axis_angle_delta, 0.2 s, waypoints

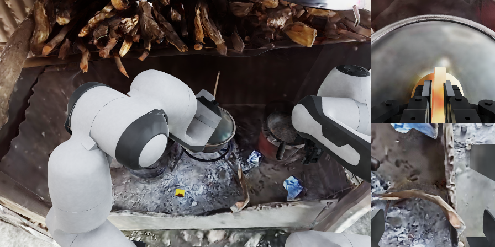R 328 -306 452, -3 -1 -100, -100 -1 3, 85. L 568 -6 325, 49 -40 -78, -68 -73 -6, 10. Camera -123 55 1099, 64 5 -76, 8 -100 0

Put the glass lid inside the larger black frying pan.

left position: -0.7 0.9 3.8; rotation: -0.80 -0.44 0.41 1.2; gripper: 0.0
